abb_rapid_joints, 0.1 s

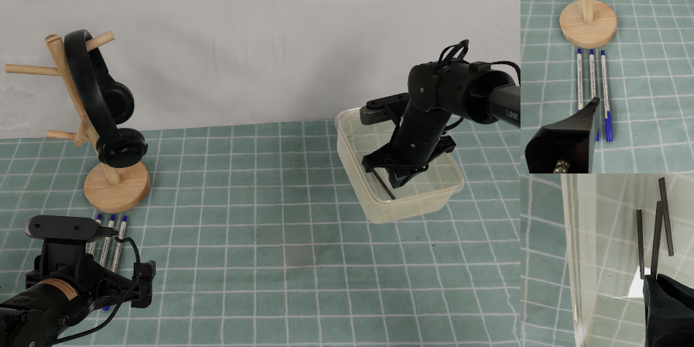R joints 15 134 -100 4 55 -3, 454 -173 51, 5 3 -100, 26 -96 -2, 4. L joints -9 85 -16 1 -17 -2, 287 256 99, 65 -10 -75, -13 -99 2, 99. Camera 35 38 641, 60 2 -80, -1 -100 -4
T_ROB_R: MoveAbsJ [15.1,133.8,-99.8,4.4,55.1,-3.1], vmax, fine, tool0;
T_ROB_R: g_MoveTo 4.0;
T_ROB_L: MoveAbsJ [-9.1,84.6,-15.7,0.5,-16.9,-1.6], vmax, fine, tool0;
T_ROB_L: g_MoveTo 99.4;

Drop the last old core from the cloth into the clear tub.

T_ROB_R: MoveAbsJ [14.4,133.5,-101.9,3.4,55.9,-3.1], vmax, fine, tool0;
T_ROB_R: g_MoveTo 25.8;
T_ROB_L: g_MoveTo 99.8;
